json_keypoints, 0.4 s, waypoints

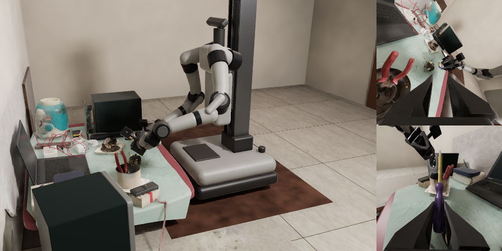R 464 -22 125, 51 86 -11, 86 -51 -1, 20. L 522 146 219, 4 -96 -29, -65 -25 72, 32. Base. Camera 888 1691 873, -35 -87 -34, -93 38 0
{"right": {"points": [403.7, -124.4, 138.0, 447.1, -11.4, 125.2, 481.7, -31.9, 124.8]}, "left": {"points": [516.6, 260.9, 253.8, 505.0, 139.7, 238.3, 538.8, 152.5, 200.6]}, "base": [0.0, 0.0, 0.000]}

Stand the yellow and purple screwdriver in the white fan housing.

{"right": {"points": [403.9, -123.3, 138.7, 449.5, -11.8, 126.2, 478.3, -28.6, 126.1]}, "left": {"points": [520.2, 238.1, 249.2, 508.8, 116.8, 234.5, 542.3, 129.2, 197.1]}, "base": [0.0, 0.0, 0.001]}
